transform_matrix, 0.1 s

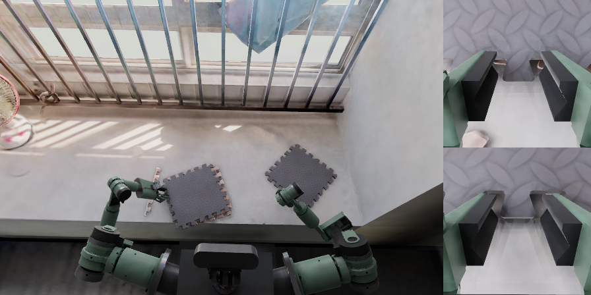R 402 -330 18, 37 -33 -87, -67 -74 -1, 33. L 391 330 46, 20 -45 -87, -91 -41 0, 33. Camera -107 -1 1380, 51 3 -86, 4 -100 -1
right matrix: 0.639 -0.673 0.373 0.402 -0.586 -0.740 -0.331 -0.330 0.499 -0.007 -0.867 0.018; gripper: 0.033
left matrix: 0.352 -0.913 0.204 0.391 -0.793 -0.407 -0.454 0.330 0.497 -0.002 -0.868 0.046; gripper: 0.033

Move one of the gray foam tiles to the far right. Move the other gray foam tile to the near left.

right matrix: 0.638 -0.674 0.372 0.405 -0.585 -0.738 -0.335 -0.332 0.501 -0.004 -0.865 0.021; gripper: 0.034
left matrix: 0.356 -0.912 0.202 0.391 -0.792 -0.409 -0.453 0.330 0.496 0.002 -0.868 0.046; gripper: 0.034
